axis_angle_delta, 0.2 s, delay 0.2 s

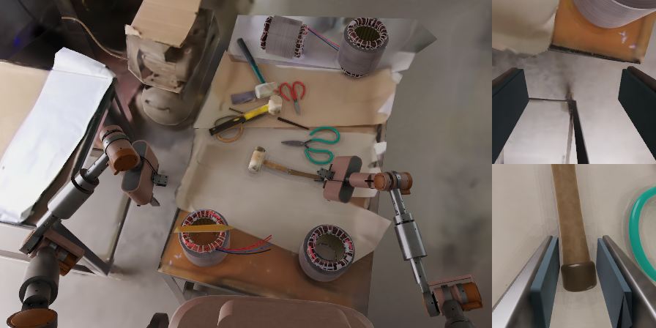R 615 -180 31, 39 44 -81, 92 -27 30, 23. L 443 308 210, -4 -19 -98, -100 0 5, 56. Camera -12 50 1329, 45 1 -89, 7 -100 2

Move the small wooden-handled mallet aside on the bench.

right position: -0.4 0.4 -0.8; rotation: 0.45 -0.74 -0.50 0.7; gripper: 0.0
left position: 0.0 0.0 0.0; gripper: 5.6
